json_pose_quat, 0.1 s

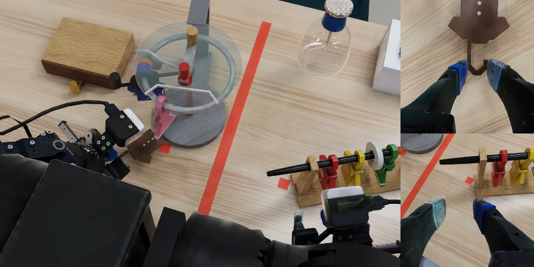R 194 -156 151, 71 36 -61, 43 -90 -4, 27. L 225 155 40, 45 -16 -88, -52 -85 -12, 21. Camera -49 -77 800, 43 14 -89, 31 -95 0
{"right": {"position": [0.194, -0.156, 0.151], "rotation": [0.113, -0.878, -0.188, -0.426], "gripper": 0.027}, "left": {"position": [0.225, 0.155, 0.040], "rotation": [0.012, 0.928, -0.278, 0.247], "gripper": 0.021}}

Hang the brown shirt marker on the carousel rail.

{"right": {"position": [0.198, -0.129, 0.164], "rotation": [0.142, -0.884, -0.242, -0.373], "gripper": 0.026}, "left": {"position": [0.226, 0.157, 0.042], "rotation": [-0.011, 0.897, -0.354, 0.264], "gripper": 0.000}}
